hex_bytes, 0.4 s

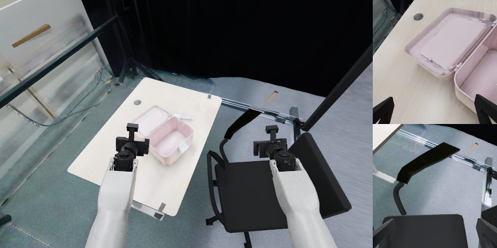R 358 731 440, 8 62 78, 99 -14 1, 89. L -236 710 443, -8 59 81, 99 16 -2, 89. Base. Camera 910, -1 80 60, 100 1 0

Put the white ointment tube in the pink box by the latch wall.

8008008008008008000278008008008008008000248FA83C782
